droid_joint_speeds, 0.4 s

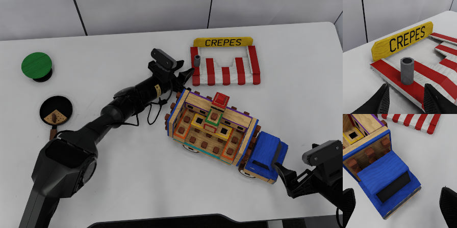R joints -34 47 -29 48 55 -78, 226 -293 207, 69 28 -67, 38 -93 0, 86. L joints -30 150 -111 53 -22 -48, 555 -86 50, 62 -70 -36, -72 -68 9, 34. Camera 24 -13 940, 40 -2 -92, -6 -100 0

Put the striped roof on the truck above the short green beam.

[0.00, 0.00, 0.00, 0.00, 0.00, 0.00, 0.12, 0.00, 0.01, 0.00, -0.02, -0.01, 0.02, 0.66]
